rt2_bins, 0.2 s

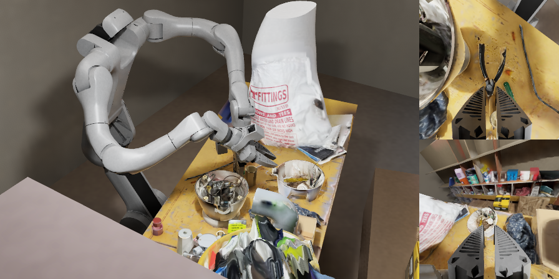R 618 -22 218, 61 47 -64, 40 -88 -26, 28. L 469 33 53, -1 1 -100, -54 84 1, 29. Camera 888 -1465 1308, -28 78 -56, 94 34 0

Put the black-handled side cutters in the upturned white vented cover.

0 128 128 128 128 128 128 192 120 125 153 128 128 128 255
